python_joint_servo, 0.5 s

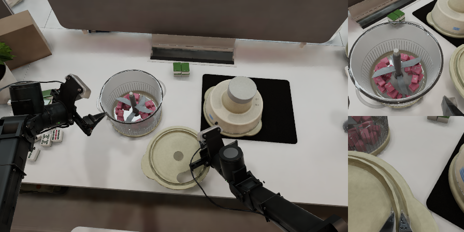R joints 33 95 41 23 -1 1, 371 -60 93, 71 48 -52, 55 -84 -4, 6. L joints 11 84 75 -38 40 37, 398 271 251, 61 -55 -57, -67 -75 0, 87. Camera 62 18 901, 44 3 -90, 8 -100 1
right.servo_j([0.573, 1.652, 0.719, 0.405, -0.019, 0.026])
right.gripper.move(0.006)
left.servo_j([0.196, 1.467, 1.315, -0.671, 0.703, 0.642])
left.gripper.move(0.087)

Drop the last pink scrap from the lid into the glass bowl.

right.servo_j([0.621, 1.887, 0.676, 0.682, 0.095, 0.096])
right.gripper.move(0.000)
left.servo_j([0.210, 1.439, 1.305, -0.688, 0.680, 0.627])
